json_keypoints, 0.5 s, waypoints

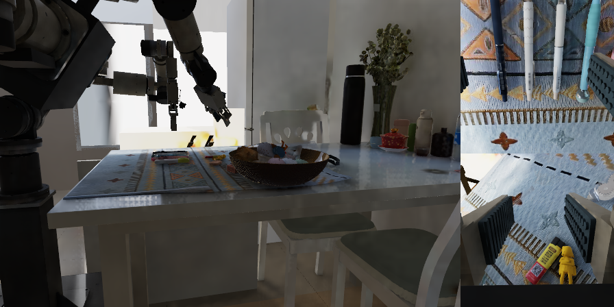R 486 108 146, 42 67 -61, 63 -70 -34, 36. L 314 243 102, 0 -1 -100, 1 -100 1, 75. Camera 273 -960 214, 22 96 -17, 98 -22 0
{"right": {"points": [435.8, 28.0, 219.3, 468.4, 128.1, 155.3, 503.8, 88.7, 136.4]}, "left": {"points": [314.6, 244.0, 222.4, 314.7, 195.6, 102.7, 314.2, 290.6, 102.0]}}

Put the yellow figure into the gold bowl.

{"right": {"points": [402.4, 49.1, 172.6, 451.0, 134.5, 98.2, 484.1, 90.1, 89.9]}, "left": {"points": [314.6, 243.7, 222.5, 314.7, 195.5, 102.9, 314.2, 290.3, 102.2]}}
